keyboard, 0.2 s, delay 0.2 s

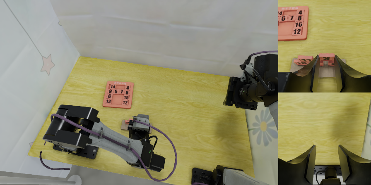R 355 570 276, 8 89 45, 98 2 -21, 45. L 8 697 246, 14 25 96, 99 0 -14, 28. Camera 781, 0 87 49, 100 0 0

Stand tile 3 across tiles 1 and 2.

L> x11
